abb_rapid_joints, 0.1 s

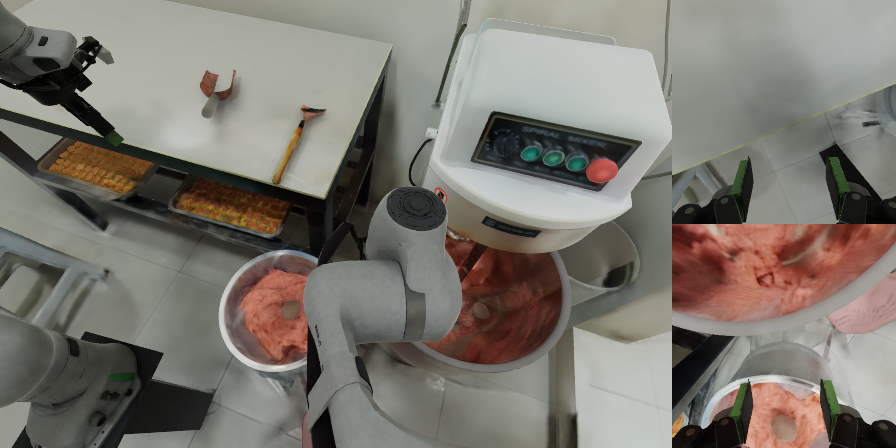R joints -37 -49 90 -135 61 122 86, 287 -66 710, 7 4 -100, -94 -34 -8, 59. L joints 0 -25 13 -142 -3 124 40, 435 551 869, 16 -11 -98, -43 -90 3, 63. Camera 40 -43 1353, 51 12 -85, 24 -97 0
T_ROB_R: MoveAbsJ [-36.9,-49.1,90.4,-135.3,60.6,122.1,85.6], vmax, fine, tool0;
T_ROB_R: g_MoveTo 59.2;
T_ROB_L: MoveAbsJ [0.1,-25.5,12.6,-142.5,-2.8,124.5,39.6], vmax, fine, tool0;
T_ROB_L: g_MoveTo 63.1;

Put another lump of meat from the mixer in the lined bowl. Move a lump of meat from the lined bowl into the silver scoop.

T_ROB_R: MoveAbsJ [-36.5,-49.0,90.6,-139.8,61.4,124.2,82.8], vmax, fine, tool0;
T_ROB_R: g_MoveTo 58.6;
T_ROB_L: MoveAbsJ [-0.6,-31.3,8.9,-149.3,-0.6,126.1,37.0], vmax, fine, tool0;
T_ROB_L: g_MoveTo 63.8;
